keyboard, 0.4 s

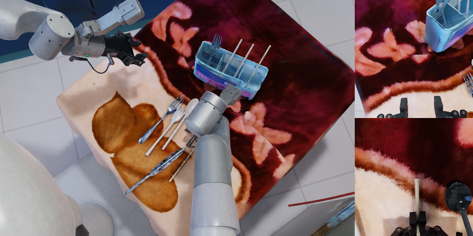R 64 1011 244, 2 100 3, 80 0 -60, 3. L -99 850 442, 60 74 30, 44 0 -90, 32. Camera 1020, 0 96 29, 100 0 0

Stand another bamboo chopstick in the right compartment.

R> w1 x3
